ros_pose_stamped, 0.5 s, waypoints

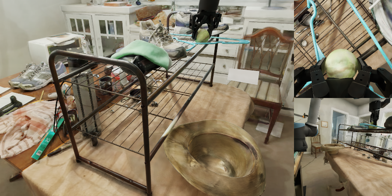R 545 -344 345, 13 -5 -99, -60 -80 -4, 60. Camera 279 522 553, 47 -73 -50, -85 -52 -3
pose: {position: {x: 0.5448, y: -0.3445, z: 0.3446}, orientation: {x: 0.946, y: -0.317, z: 0.071, w: 0.002}}
gripper: {position: 0.0602}

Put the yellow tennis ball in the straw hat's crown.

pose: {position: {x: 0.5442, y: -0.3445, z: 0.3712}, orientation: {x: 0.946, y: -0.317, z: 0.072, w: 0.003}}
gripper: {position: 0.0203}
